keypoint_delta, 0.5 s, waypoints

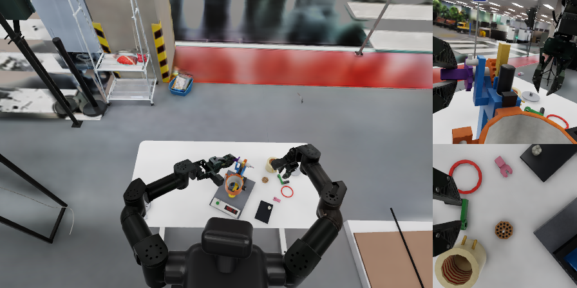R 417 1283 657, -7 100 1, -38 -4 92, 26. L 125 1184 702, 80 34 50, -18 92 -35, 16. Camera 1399, 2 83 56, 100 -2 0

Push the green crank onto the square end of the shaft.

R550547489503502510512499513 L503499499504485504499514493
